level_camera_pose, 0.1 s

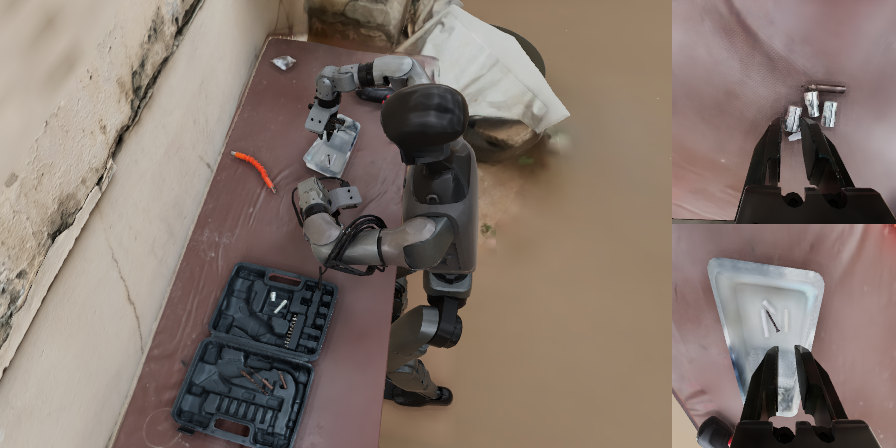R -21 1045 992, -6 99 -16, -92 1 40, 14. L 9 1103 747, 34 94 10, 26 1 -97, 16. Camera 1119, 1 83 56, 100 -1 0
R495761498494599484408501540014 L502776437534594510526501403016

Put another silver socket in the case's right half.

R495761498495599484408501540013 L502775436534594509526500403000
